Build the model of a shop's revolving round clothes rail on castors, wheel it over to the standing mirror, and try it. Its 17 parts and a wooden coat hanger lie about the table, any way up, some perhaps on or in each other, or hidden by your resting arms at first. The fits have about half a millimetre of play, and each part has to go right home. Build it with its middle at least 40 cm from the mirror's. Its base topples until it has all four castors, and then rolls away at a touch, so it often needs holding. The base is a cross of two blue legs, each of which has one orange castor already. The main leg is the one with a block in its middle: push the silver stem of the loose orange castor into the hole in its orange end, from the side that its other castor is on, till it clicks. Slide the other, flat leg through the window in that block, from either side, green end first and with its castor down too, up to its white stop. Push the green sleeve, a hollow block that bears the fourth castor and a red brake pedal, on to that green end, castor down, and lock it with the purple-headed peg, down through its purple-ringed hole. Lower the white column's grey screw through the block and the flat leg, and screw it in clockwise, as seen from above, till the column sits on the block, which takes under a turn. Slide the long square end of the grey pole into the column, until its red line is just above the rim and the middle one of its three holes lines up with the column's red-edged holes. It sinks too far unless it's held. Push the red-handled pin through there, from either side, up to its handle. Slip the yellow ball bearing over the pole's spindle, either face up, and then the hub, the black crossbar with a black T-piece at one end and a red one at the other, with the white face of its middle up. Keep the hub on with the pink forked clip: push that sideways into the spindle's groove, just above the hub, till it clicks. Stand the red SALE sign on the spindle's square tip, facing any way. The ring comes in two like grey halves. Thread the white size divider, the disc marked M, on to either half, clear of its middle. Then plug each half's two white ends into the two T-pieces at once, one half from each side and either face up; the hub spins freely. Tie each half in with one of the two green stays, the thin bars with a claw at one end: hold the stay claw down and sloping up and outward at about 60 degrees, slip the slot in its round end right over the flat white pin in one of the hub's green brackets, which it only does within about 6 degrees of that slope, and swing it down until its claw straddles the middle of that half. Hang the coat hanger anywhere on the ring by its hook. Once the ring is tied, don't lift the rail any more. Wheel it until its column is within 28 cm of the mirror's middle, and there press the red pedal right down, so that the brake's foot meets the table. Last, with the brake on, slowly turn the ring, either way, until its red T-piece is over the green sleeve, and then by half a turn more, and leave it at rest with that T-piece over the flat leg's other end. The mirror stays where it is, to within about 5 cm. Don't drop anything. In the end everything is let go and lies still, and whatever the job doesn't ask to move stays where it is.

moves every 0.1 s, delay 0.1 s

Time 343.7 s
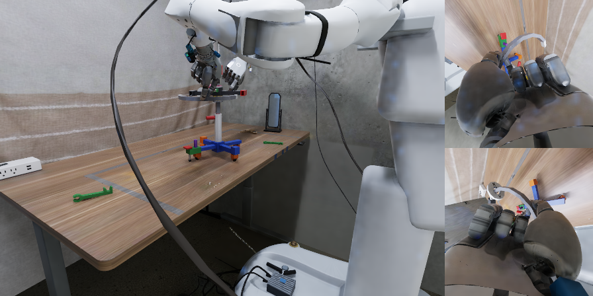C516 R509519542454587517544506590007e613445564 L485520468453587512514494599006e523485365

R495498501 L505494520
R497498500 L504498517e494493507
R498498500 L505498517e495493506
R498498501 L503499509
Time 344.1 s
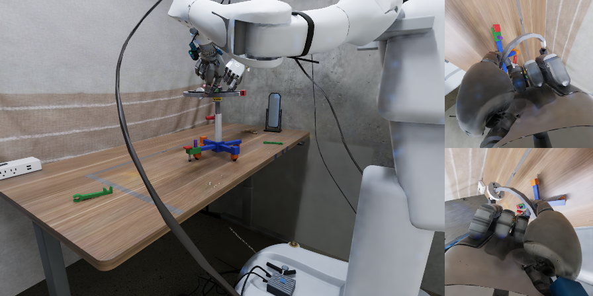C516 R508519542453587516541506591007e610445563 L487518476453587514517494598006e520484370

R498498501 L501499504
R498498501
R498498501
R498498501
R498498501
R499498500
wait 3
R499499500 L502501501
R499500500 L504502502500499499498
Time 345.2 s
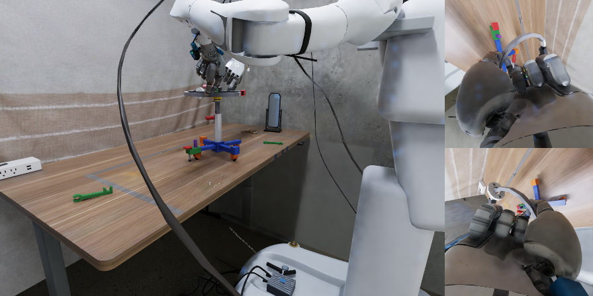C516 R508519543453587516541506591007e610445563 L488517478453587514517494598006e519483371

L506502503
R500501500 L507503502500498499498
L507503502
L507503502500498499498
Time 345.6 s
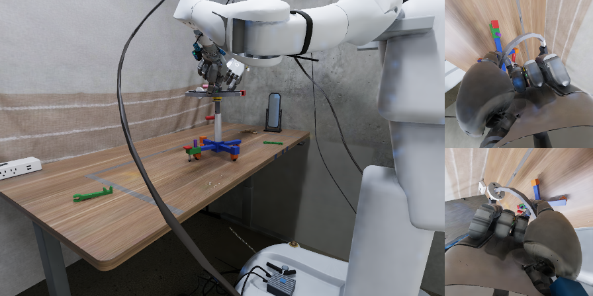C516 R508519542453587516541506591007e610445563 L490518479453587513514493599006e519484371

L504501501
hold
hold
hold
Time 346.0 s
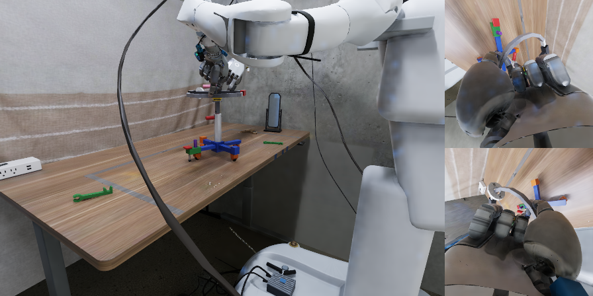C516 R508519542453587516541506591007e610445563 L491518479454588512513493599006e520484370

hold
L500500501
L499499503500501501498
L500499505
L500499506
L501500507
L501500507
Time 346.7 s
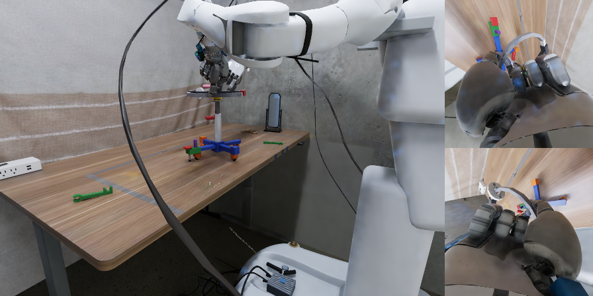C516 R508519543453587516541506591007e610445563 L491518481453587513514493599006e519484371

L501500505
L502500506
L502500508
L503501506
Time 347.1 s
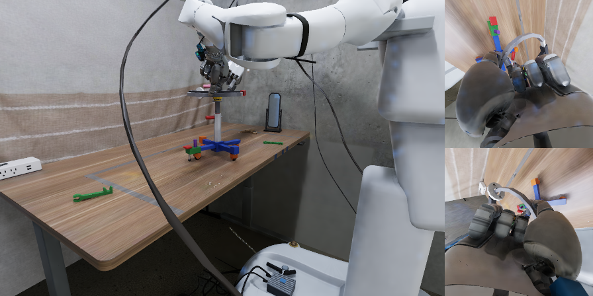C516 R508519543453587516542506591007e610445563 L491518483453587512513493599006e519485373

L502501505
L502501506
L502501505
L501501505
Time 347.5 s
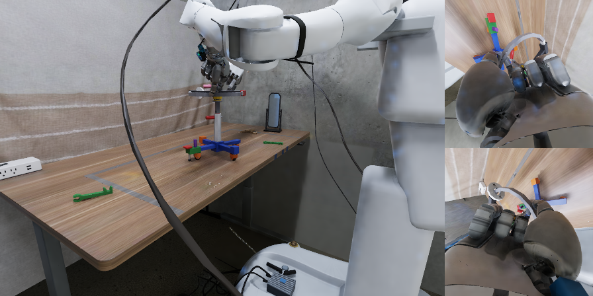C516 R508519543453587516542506591007e610445563 L492518485453587513514493599006e518485375

L501501507
L501501505
L501501505
L501501506
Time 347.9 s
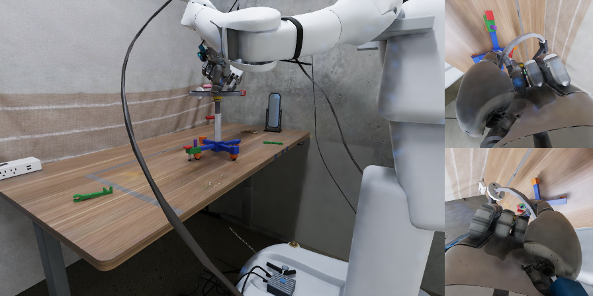C516 R508519543453587516542506591007e610445563 L493518487453587513514493599006e517486376

L501501505
L501501502
L501501502
L501501502
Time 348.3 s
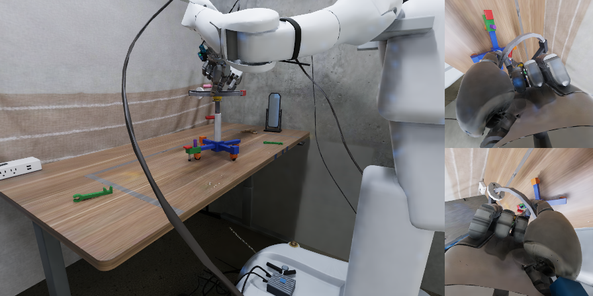C516 R508519543453587516542506591007e610445563 L493518488453587512514493599006e517486377

hold
L500500500
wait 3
L500500500500500500514
L500500500500500500510
L500500500500500500515
R500501502 L500500500500500500513
R503501501500503500496 L507488499500500500506
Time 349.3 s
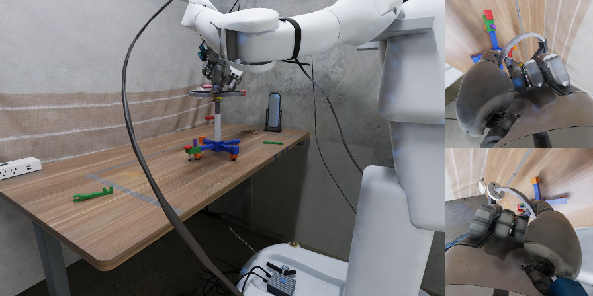C516 R508519542453587515541506591007e611445563 L492518488453587512514493599019e517485377

R506500499501507500496 L513476497
R509500500501509500496 L518468497
R509500500501509501496 L520468498
R509500500501509501496 L530468503
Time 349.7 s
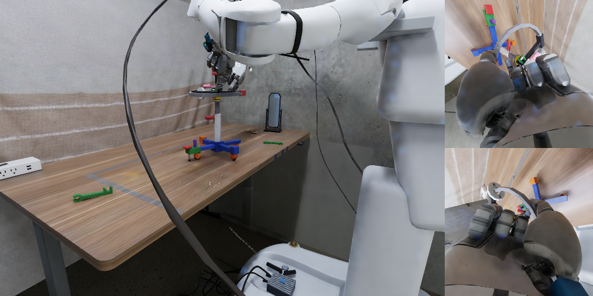C516 R510519540454587520550507586007e616445565 L499508487454588512513493599022e516482376

R509500499501508500496 L537469507
R506500501501505500496 L549475514499502502500
R502500503 L556480520
R501500504500501500514 L562489528499503501500
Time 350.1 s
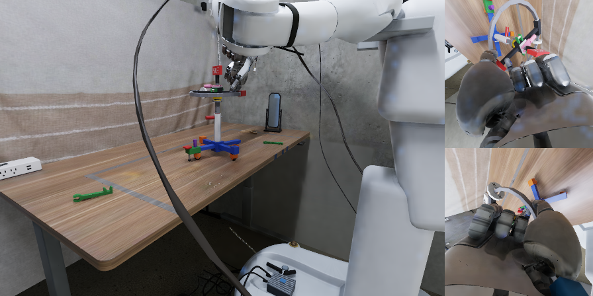C516 R512519539456587524557506582007e622445567 L515497491453588511513494599022e515478379

R500500504500500500508 L561496531
R500500504500500500516 L559507535
R500501505501501500513 L557514537499503501500e492498548
R506490500501501500506 L554523538498503501505e495497549
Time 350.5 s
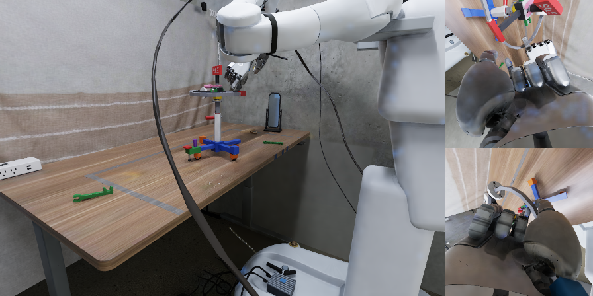C516 R512519539456587523557507582019e622445567 L537497504453587511514495599022e511480395

R511478496 L549529539498503502505
R510469499499501501500 L545537539497503500500
R507466502498502502500 L541542539497502499500
R500466510494506504500 L534548539e511508541
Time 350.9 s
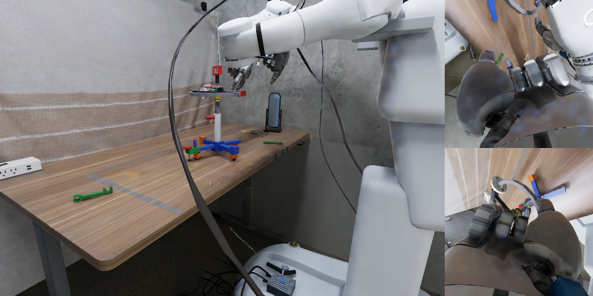C516 R516511537457587522557508582022e626443567 L555508521451586512516496599026e512483415

R495467515490508506500 L531552538498502500500e513507537
R489471524484513507500 L523554537497501501500
R485474529480517508500 L522556537497501500500
R486483532478520506500 L519558536
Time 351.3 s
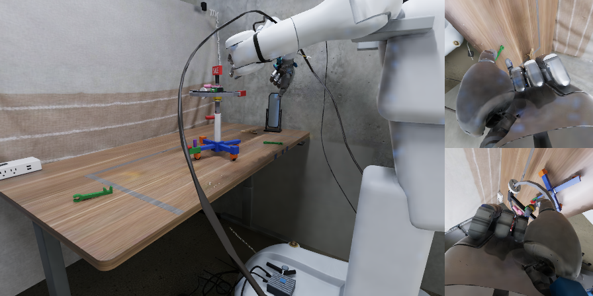C516 R514498541451587511566528570022e632444568 L567526538451586512518497598026e518487430

R489489530477520505500 L516559535
R492496530477521503500e522524504 L512560534497500500500
R495500528477521501500e523523503 L509560533
R497502523477521499500 L505558530
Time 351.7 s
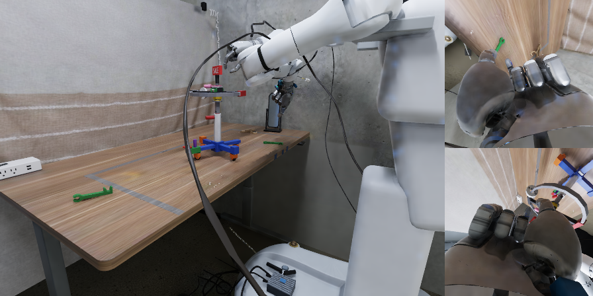C516 R508491551446584496578552535022e640451570 L572548553451587511519498598026e528495442

R498502521478521498500 L503557528498501501500
R500506519478521496500 L500553524
R501507518478520495500 L497549521
R503509516478520494500 L497530511
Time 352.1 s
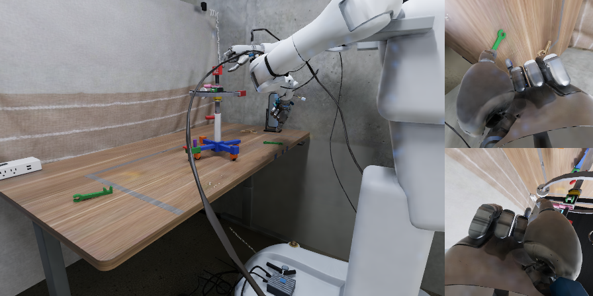C516 R506490560445582482583553487022e650457570 L573571567451586511520499598026e538499450

R504509514478520493500 L499513501
R506511512477519492500 L501502500
R507510511477518491500
R508511510478517490500
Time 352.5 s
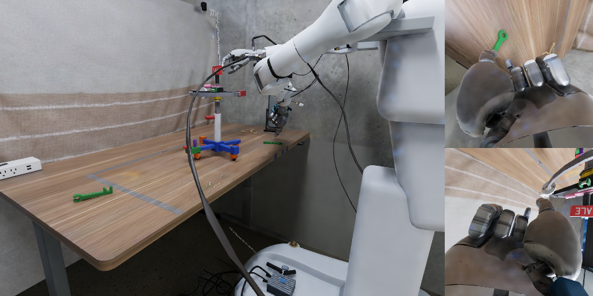C516 R507493565447580471580536452022e655459569 L573574567451586510520500598026e541500452

R509511509478516490500
R510512509477516490500
R511513509477516489500
R513513508477514489500
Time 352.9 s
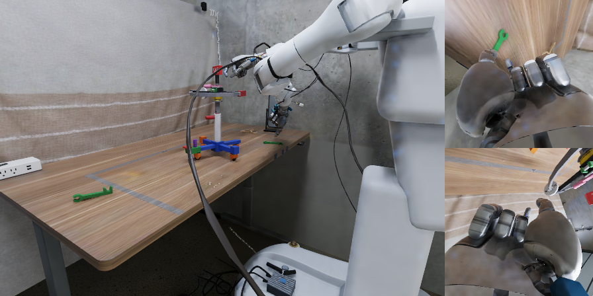C516 R511499568450574456568502427022e658458568 L573574567451586510520500598026e541500452

R513513508477514490500
R515516509477514489500
R515517510477513489500
R508508509487507494500
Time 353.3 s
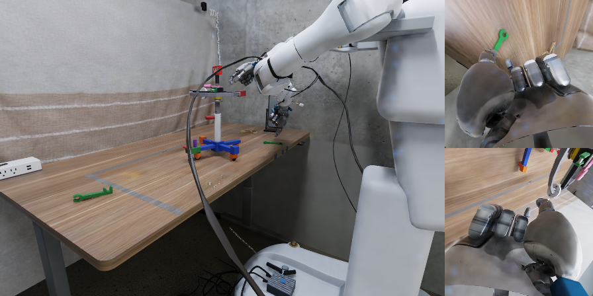C516 R517507569451563440550463421022e658457568 L573574567451586510520500598026e541500452

R502501507498502498500
R500498502
R500498502
R500498502
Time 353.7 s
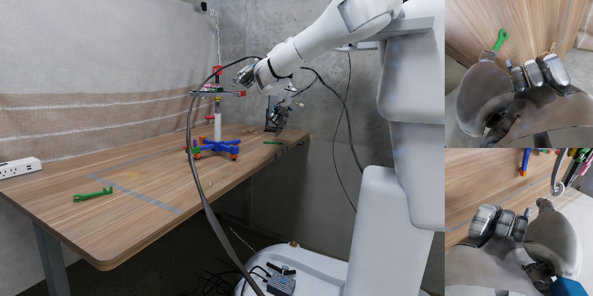C516 R518508570451561438545456422022e658457568 L573574567451586510520500598026e541500452

R500498502
R500498502
R500498502
hold
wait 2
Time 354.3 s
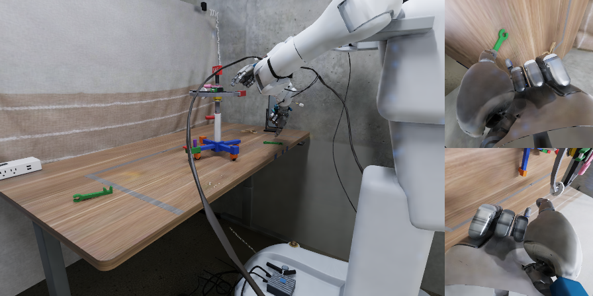C516 R518508571451561438545456422022e658457568 L573574567451586510520500598026e541500452

hold
L494507501
L489513502
L490512500
L492511499
L494510501
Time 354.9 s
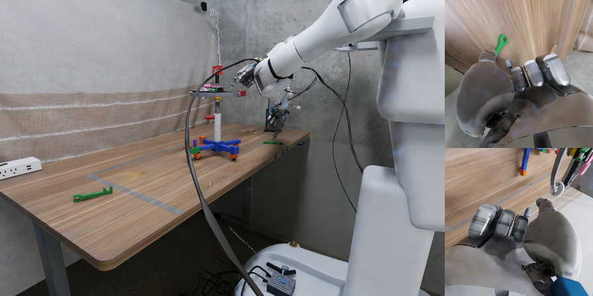C516 R518508571451561438545457422022e658457568 L570578568451586510520500598026e542501452

L493511500
L496506500
L497505500
L497506500
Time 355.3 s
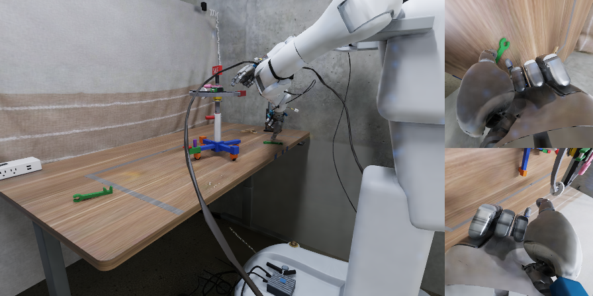C516 R518508571451561438545457422022e658457568 L568581568451586510520500598026e542502452

L496507500
L496508500
L498505500
L499503499500500500494
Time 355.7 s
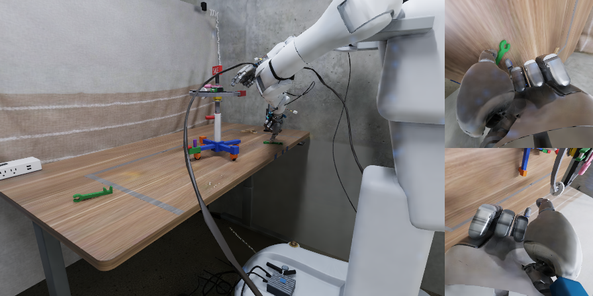C516 R518508571451561438545457422022e658457568 L567583568451586510520500598026e543502452

L500502500500500499494
L500502500500500500491
L499503499500500500493
hold
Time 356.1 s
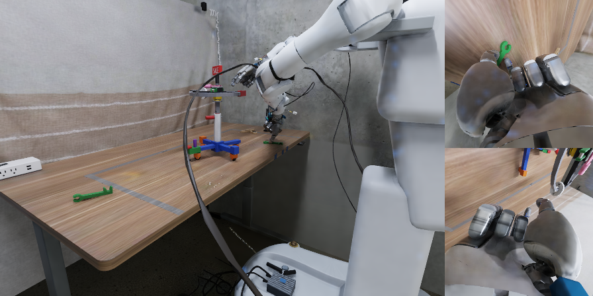C516 R518508571451561438545457422022e658457568 L567584568451587510520499598016e543502452

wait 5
L500501500
L500502500
hold
L500501500
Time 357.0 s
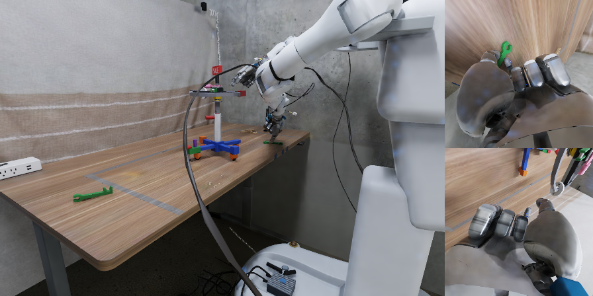C516 R518508571451561438545457422022e658457568 L567585568451587510520499598015e543503452

L500501501
L500502501
L500502500
L500500500
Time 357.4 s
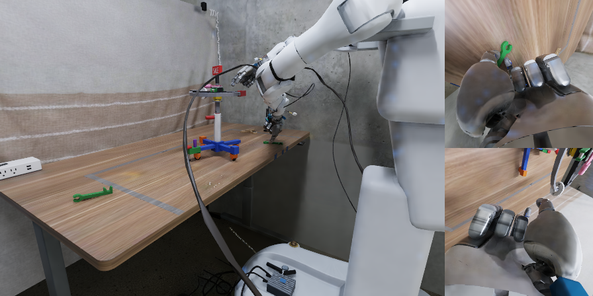C516 R518508571451561438545457422022e658457568 L567585568451587511520499598015e543503452

hold
L500499499
hold
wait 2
L500499500500500500487
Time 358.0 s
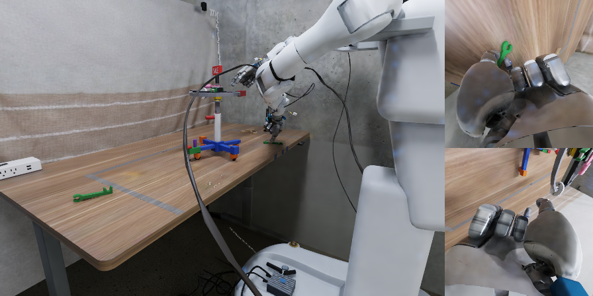C516 R518508571451561438545457422022e658457568 L567585568451587511520499598015e543503452

L500499500500500500487
hold
hold
hold
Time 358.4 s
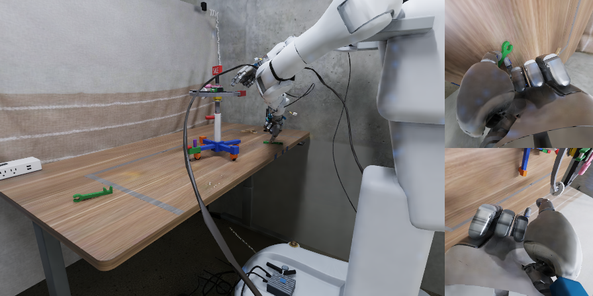C516 R518508571451561438545457422022e658457568 L567585568451587511520499598007e543502452

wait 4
L496486498500497500496
L492473496500494500496
R512510508490504496500 L484463493500487501496
R524520515480508492500 L479462489499482501496
R530526523476510491500 L472461483499475501496
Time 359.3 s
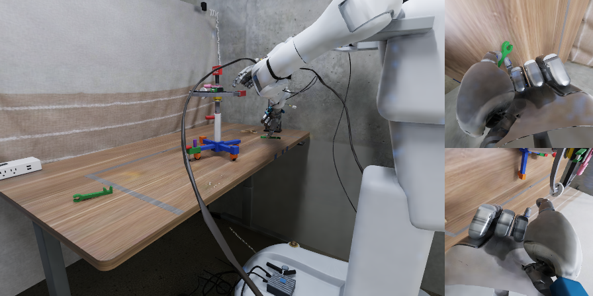C516 R521510572451556433541447426022e658457568 L561575565449586501506502600007e539501449

R531528521476509490500 L465460479499470502496
R531532517476508490500 L464462478499469502496
R530533514475508490500 L465464479498469502496
R530537510475508490500 L466464481498470502496
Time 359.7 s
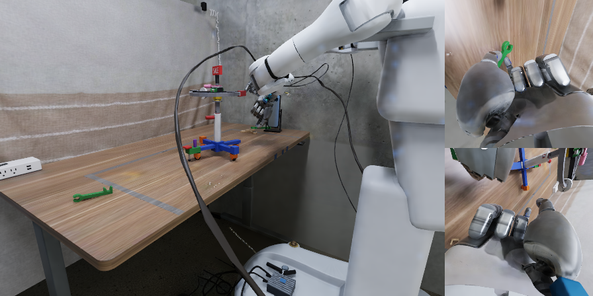C516 R534521578449534421523417450022e660459567 L543559553452583472457505590007e537499449

R528538506475507491500 L467465483499472503496
R527541498475505492500 L480479491500484502496
R527544495476505491500 L493492500500496502496
R525546488477504492500 Le496487504
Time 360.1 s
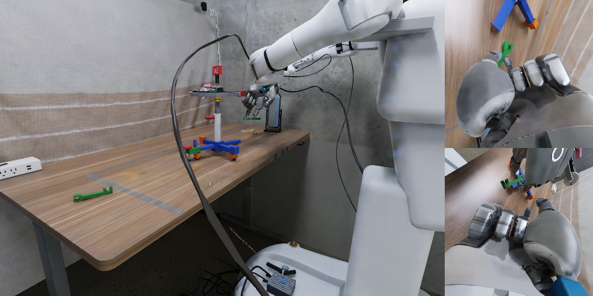C516 R543532579445512417513403477022e658462568 L535550549458582460436505577007e537493453

R522546484479504493500 Le495485503
R517543481483503494500 L497497501
R513538479486502495500 L499498501
R506526478491501497500
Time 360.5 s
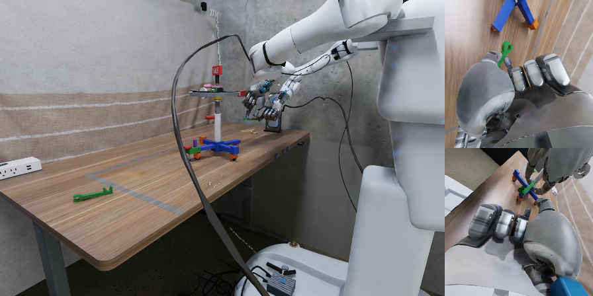C516 R550547572441494419505400504022e654467569 L535550549458581460436505577007e536489454

R501519479495500498500 Le496485503
R499509487 Le496485503
R500505493 L497497501
R501503498
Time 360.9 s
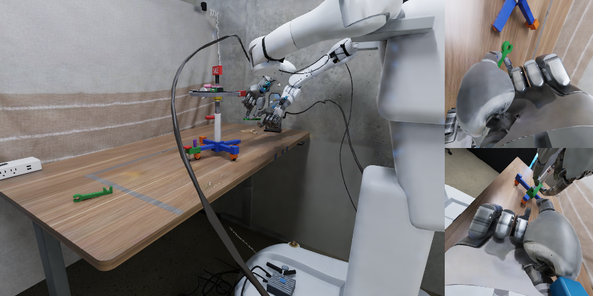C516 R550552567441489420504401511022e652469569 L535550549459582460436505577007e535486455

R501502498
R501502498
R501502498
R501502498
R501502498
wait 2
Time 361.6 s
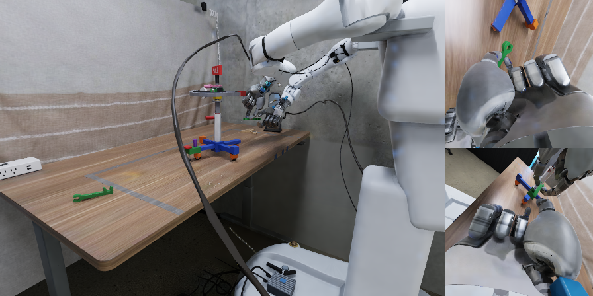C516 R550553566441489420503401511022e652469569 L535550549458581460436505577007e535486455

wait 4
R493498492498500499500
R487497484497499498500
R489497484498498498500
R490496487
R490495489
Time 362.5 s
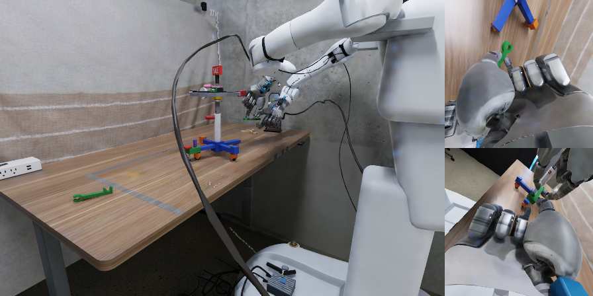C516 R547553561441488420501401514022e650469570 L535550549458581460436505577007e535486455

R490495488499499500500
R492496492
R494497493
R494497493
